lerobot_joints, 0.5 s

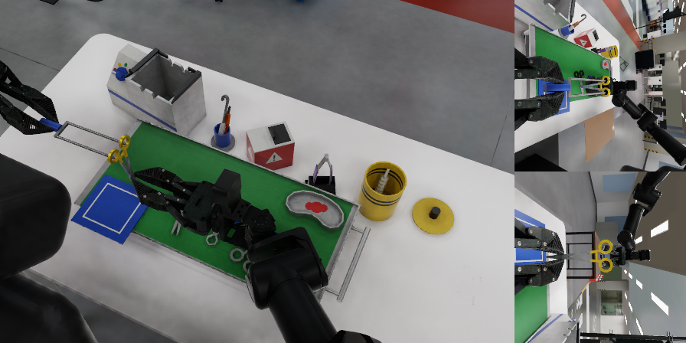R joints -33 -30 66 -79 -42 -21 44, 381 110 164, 1 100 2, 100 -1 -2, 9. L joints -25 79 -42 -88 53 -16 -76, 382 281 232, -1 -91 -42, -100 1 -1, 14. Camera -14 -316 1007, 50 23 -83, 42 -91 0
{"right_j1.pos": -32.5, "right_j2.pos": -30.2, "right_j3.pos": 65.8, "right_j4.pos": -78.7, "right_j5.pos": -42.2, "right_j6.pos": -21.4, "right_j7.pos": 43.8, "right_grip.pos": 10, "left_j1.pos": -24.8, "left_j2.pos": 78.9, "left_j3.pos": -41.6, "left_j4.pos": -88.0, "left_j5.pos": 53.2, "left_j6.pos": -16.3, "left_j7.pos": -75.7, "left_grip.pos": 15}

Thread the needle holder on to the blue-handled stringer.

{"right_j1.pos": -33.9, "right_j2.pos": -22.2, "right_j3.pos": 67.3, "right_j4.pos": -73.8, "right_j5.pos": -39.2, "right_j6.pos": -20.1, "right_j7.pos": 40.6, "right_grip.pos": 0, "left_j1.pos": -24.8, "left_j2.pos": 78.9, "left_j3.pos": -41.6, "left_j4.pos": -88.0, "left_j5.pos": 53.2, "left_j6.pos": -16.3, "left_j7.pos": -75.7, "left_grip.pos": 0}
